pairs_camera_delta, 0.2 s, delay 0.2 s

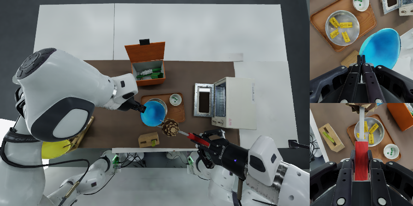R 162 142 388, -47 -12 87, 38 -92 8, 22. L -59 27 456, 40 27 88, 82 33 -47, 3. Camera 874, 0 -9 -100

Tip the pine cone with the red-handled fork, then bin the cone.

R: position x=-2 y=-3 z=+0 rotation rx=+0.1 ry=+0.2 rz=+0.3 grip=-22 | L: position x=+0 y=+0 z=+0 grip=-3
